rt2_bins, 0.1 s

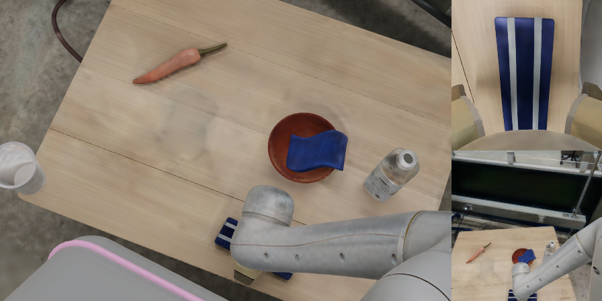R 324 3 25, -1 0 -100, -100 5 1, 117. Camera 149 -7 1310, 25 11 -96, 41 -91 0

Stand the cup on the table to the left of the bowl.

0 127 135 136 129 128 129 19
